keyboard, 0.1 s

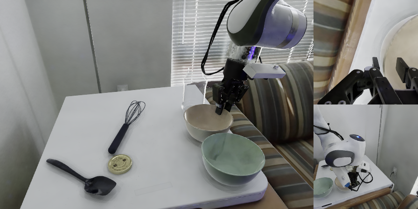R 209 374 585, -19 98 -10, -86 -21 -46, 33. Camera 447, -1 51 86, 100 2 0

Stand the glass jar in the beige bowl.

> a2 r23 w5 e1
